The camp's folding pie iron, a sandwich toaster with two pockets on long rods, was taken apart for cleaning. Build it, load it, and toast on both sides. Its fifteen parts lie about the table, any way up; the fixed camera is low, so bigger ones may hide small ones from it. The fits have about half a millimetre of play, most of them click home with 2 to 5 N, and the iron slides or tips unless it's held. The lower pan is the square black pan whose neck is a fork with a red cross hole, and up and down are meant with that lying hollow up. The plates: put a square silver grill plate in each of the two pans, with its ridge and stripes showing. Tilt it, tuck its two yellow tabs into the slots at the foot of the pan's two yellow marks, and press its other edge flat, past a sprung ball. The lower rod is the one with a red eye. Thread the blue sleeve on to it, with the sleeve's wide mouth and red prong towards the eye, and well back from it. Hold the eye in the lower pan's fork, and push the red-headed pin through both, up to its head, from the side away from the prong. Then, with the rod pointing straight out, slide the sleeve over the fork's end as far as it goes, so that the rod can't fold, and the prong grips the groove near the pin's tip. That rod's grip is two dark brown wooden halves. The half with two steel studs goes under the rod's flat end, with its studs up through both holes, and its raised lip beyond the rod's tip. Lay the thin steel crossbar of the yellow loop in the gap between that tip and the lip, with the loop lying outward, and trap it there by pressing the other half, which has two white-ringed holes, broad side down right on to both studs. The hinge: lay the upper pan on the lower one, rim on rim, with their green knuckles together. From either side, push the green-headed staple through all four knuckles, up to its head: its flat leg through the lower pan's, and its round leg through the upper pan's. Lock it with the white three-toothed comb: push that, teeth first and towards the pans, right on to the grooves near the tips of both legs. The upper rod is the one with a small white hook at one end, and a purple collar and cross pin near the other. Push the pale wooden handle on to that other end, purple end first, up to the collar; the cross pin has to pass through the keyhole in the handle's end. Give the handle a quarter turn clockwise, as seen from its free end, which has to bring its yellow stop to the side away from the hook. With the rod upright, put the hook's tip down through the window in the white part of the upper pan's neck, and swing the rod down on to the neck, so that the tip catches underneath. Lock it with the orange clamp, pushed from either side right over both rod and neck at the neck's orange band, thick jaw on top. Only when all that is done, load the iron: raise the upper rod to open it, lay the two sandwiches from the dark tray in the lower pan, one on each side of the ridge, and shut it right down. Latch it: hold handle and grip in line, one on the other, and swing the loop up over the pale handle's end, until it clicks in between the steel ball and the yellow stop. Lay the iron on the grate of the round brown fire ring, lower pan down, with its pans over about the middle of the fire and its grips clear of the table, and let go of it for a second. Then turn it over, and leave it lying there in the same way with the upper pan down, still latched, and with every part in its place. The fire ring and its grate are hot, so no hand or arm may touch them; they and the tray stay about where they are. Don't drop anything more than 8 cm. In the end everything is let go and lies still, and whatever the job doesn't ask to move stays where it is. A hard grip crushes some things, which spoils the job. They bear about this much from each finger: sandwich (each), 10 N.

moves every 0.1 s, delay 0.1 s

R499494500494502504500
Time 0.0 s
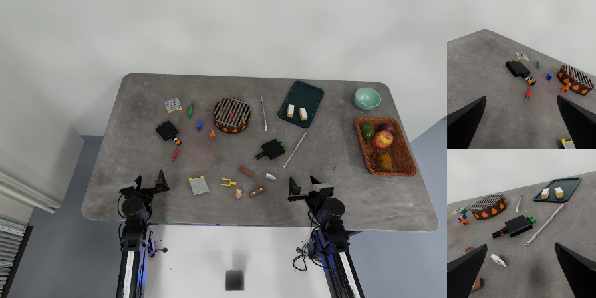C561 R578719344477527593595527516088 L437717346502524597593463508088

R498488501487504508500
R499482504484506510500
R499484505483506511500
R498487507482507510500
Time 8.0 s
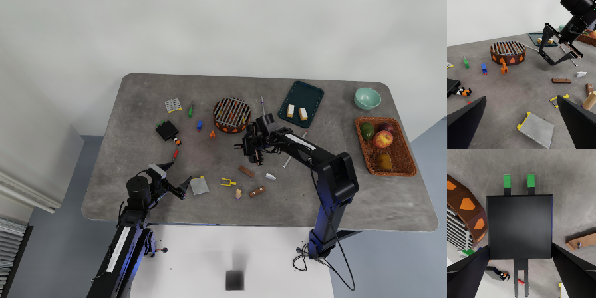C561 R528730382458584534509541409076 L469708346561532573577497437088

R469471489503500526490 L526487497509520505500
R471468486503498526490 L526486497510520504500
R472466484503496526490 L525487496510520504500
R474465479502495526490 L525488496510521503500
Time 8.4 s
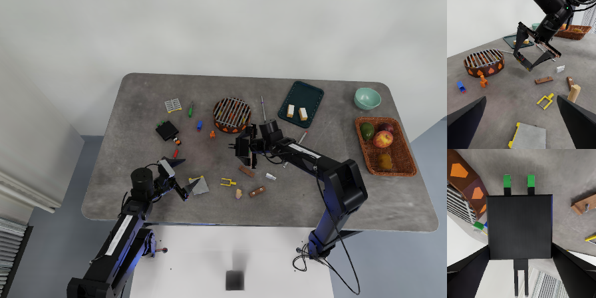C561 R519723377437569536495543410076 L478706345575531558559507420088

R476464476501494526490 L524489495510521502500
R479463472501492525490 L523490495510520501500
R482463470501491524490 L522490494510519501500
R486470478501492517490 L515492496508513500500
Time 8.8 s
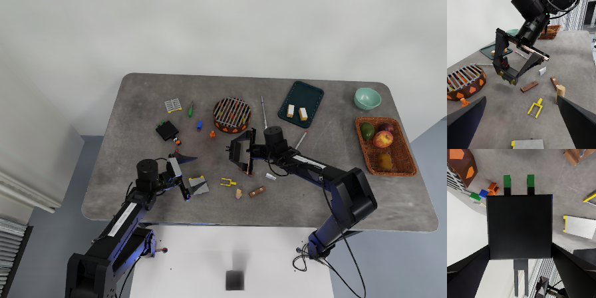C561 R513715368419549532488540409076 L487704343587528541537517409088

R489471476501491516490 L514493496508513499500
R491471471501490517490 L516494496508514499500
R492473472501490516490 L514494496507513499500
R494472470501490515490 L514494496507513499500
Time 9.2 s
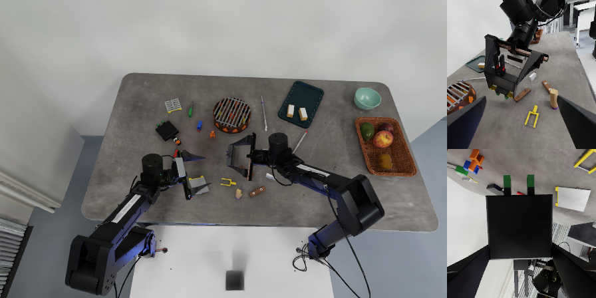C561 R510708359409534525489537408076 L492702342593525529522525406088

R496473467501489515490 L515495496507513498500
R496475466501488514490 L515495495507512498500
R497480478502491510490 L510496497505508499500
R499484481502493508490 L510497498504506499500
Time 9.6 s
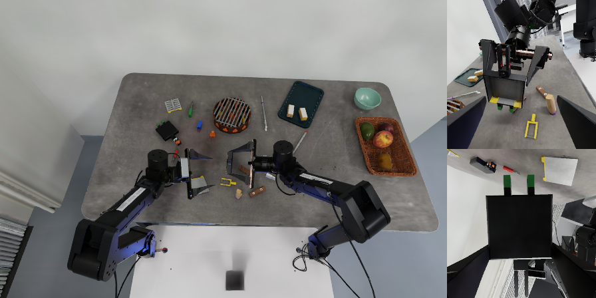C561 R509703349404521515493535406076 L497702340596522517509532406088

R500487481502493507490 L511499498503505499500
R500489479502492507490 L512498499502505498500
R500489482502493507490 L510498500502504499500
R500489484502494506490 L508498499501503499500
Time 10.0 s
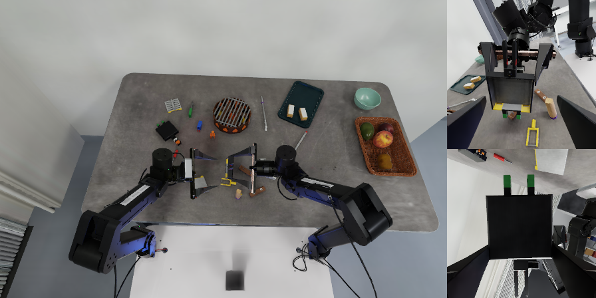C561 R509702344402516510495534406076 L500702340597521512504536407088

R500488486502494505490 L507498499501503499500
R499489487502494505490 L507498500
R500490487502494505490 L507499500501502499500
R500491487502494505490 L506498500501502499500
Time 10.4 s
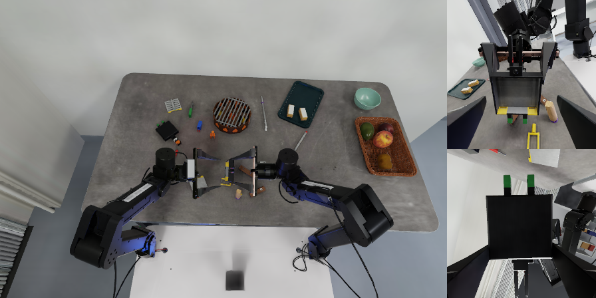C561 R510701340401512507498533406076 L502702339598520510502537407088

R500491489502495504490 L505499501
R499492492502496503490 L503499501
R499492494503497502490 L502499501
R499492495503497502490 L501499501
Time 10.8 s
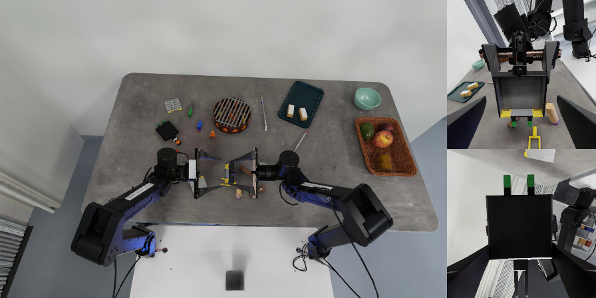C561 R510700339401510504499533406076 L504702339598519508501539408088

R499493495502497502490 L501499501
R499494495502497502490 L501499501
R499494497502498502490
R500496498
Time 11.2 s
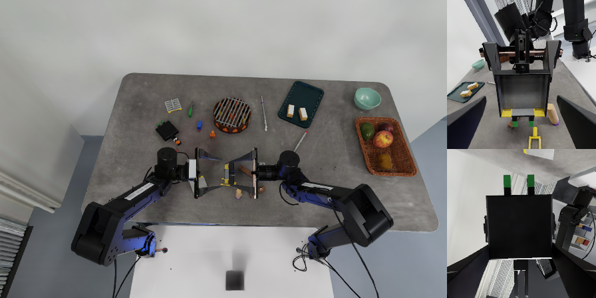C561 R510699338400508503500535406076 L504702339598519508501538408088

R500498499
hold
hold
hold
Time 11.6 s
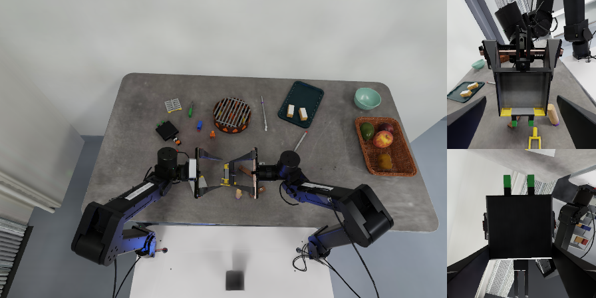C561 R510698337400507502501535407076 L504702339598519508501538407088

L507502500
L512503500
L512502501
L510501502502500499500
L508501501
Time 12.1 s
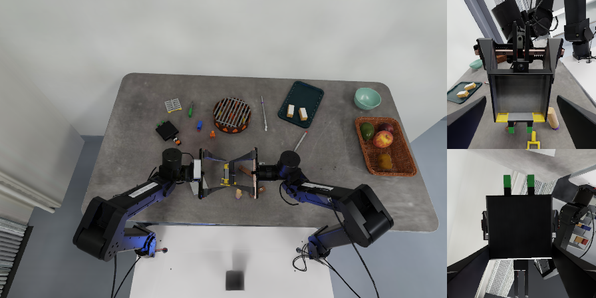C561 R510698337400507502501536407076 L508703339598519508500537407088

L508500501
L505499501
L504500501
L506500501
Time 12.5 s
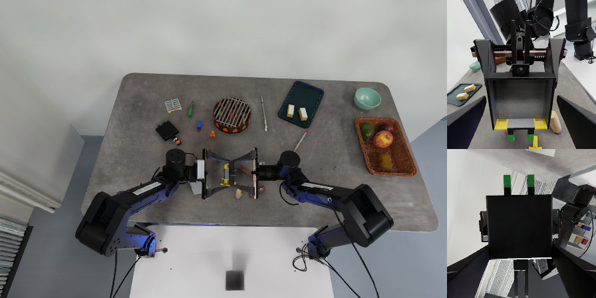C561 R510698337400507502501535406076 L510704339598519508500538408088

L506500501
L503500501501500499460
L500499501501500499460
L500499500501500499460
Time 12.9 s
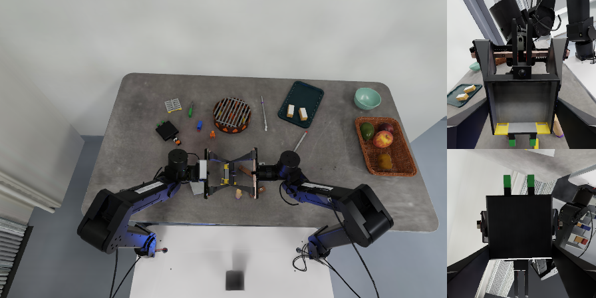C561 R510698337400507502501535406076 L512704340598519508500538408076

L500499500500500500460
L500499500500500500460
hold
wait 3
R500499500500500500514
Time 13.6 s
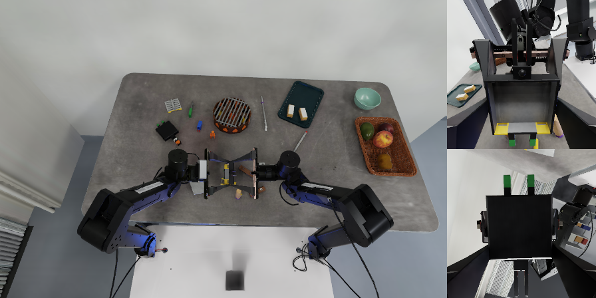C561 R510698337400507502501535406076 L512704339598519508500538408076

R500500500500500500513
R500500500500500500511
hold
hold
